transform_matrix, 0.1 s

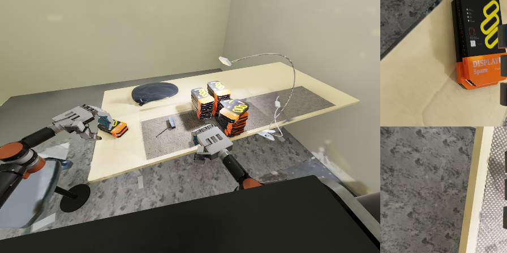R 442 -121 96, 0 0 -100, -95 32 0, 75, tips -101 -52 144, -122 -144 145, -95 -161 142, -66 -176 139. L 647 374 121, 2 -1 -100, 99 -16 2, 67, tips -101 57 140, -114 139 143, -87 155 141, -56 165 137. Base. Head -11 49. Camera 125 -14 648, 67 -12 -74, -18 -98 0
right matrix: -0.319 -0.948 0.005 0.442 -0.948 0.319 -0.001 -0.121 0.000 -0.005 -1.000 0.096; gripper: 0.075; thumb: -0.101 -0.052 0.144; index: -0.122 -0.144 0.145; middle: -0.095 -0.161 0.142; ring: -0.066 -0.176 0.139
left matrix: 0.158 0.987 0.020 0.647 0.987 -0.158 -0.014 0.374 -0.010 0.022 -1.000 0.121; gripper: 0.067; thumb: -0.101 0.057 0.140; index: -0.114 0.139 0.143; middle: -0.087 0.155 0.141; ring: -0.056 0.165 0.137
base: 0.000 0.000 0.000
head: -0.200 0.848

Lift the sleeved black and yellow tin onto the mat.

right matrix: -0.320 -0.947 0.004 0.442 -0.947 0.320 -0.002 -0.121 0.000 -0.004 -1.000 0.096; gripper: 0.076; index: -0.121 -0.144 0.145; middle: -0.094 -0.160 0.142
left matrix: 0.159 0.987 0.020 0.647 0.987 -0.159 -0.012 0.374 -0.009 0.022 -1.000 0.121; gripper: 0.071; thumb: -0.101 0.058 0.140; index: -0.113 0.138 0.143; middle: -0.086 0.154 0.141; ring: -0.056 0.164 0.136
base: 0.009 0.005 -0.003
